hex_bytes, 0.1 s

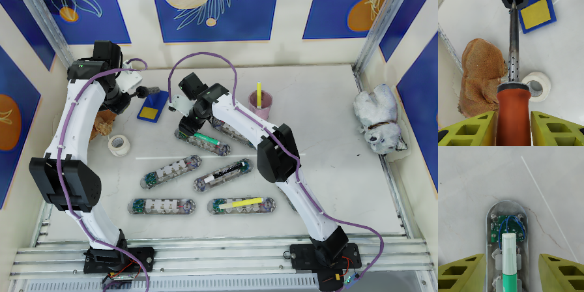R -123 876 595, -41 89 22, 44 -1 90, 41. L -324 715 569, -20 90 40, 77 39 -51, 25. Camera 956, -2 86 50, 100 2 0

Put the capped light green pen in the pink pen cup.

7F680280D7FA7FD7FD8BA82D7FB8387F57F5808FFF
